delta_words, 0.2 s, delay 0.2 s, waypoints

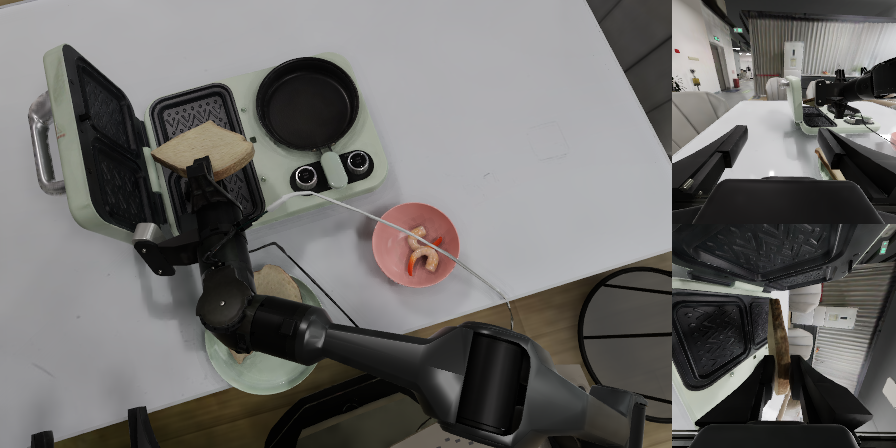R -163 593 237, -28 38 88, -10 -93 36, 14. L -266 577 -72, -25 5 97, 97 2 25, 84. Camera 763, 1 96 27, 100 -1 0

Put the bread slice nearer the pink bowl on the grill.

R left 3 down 28 near 1 tipnear 1 close 1 L right 0
